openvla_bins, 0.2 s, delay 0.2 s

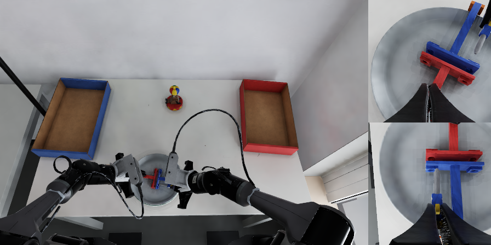R -31 211 773, -53 32 78, 16 -87 47, 9. L -147 176 787, 59 17 79, 35 82 -45, 5. Camera 850, 3 -48 -87

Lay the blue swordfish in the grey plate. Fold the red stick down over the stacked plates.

128 129 128 127 128 128 0 128 128 128 127 127 127 14
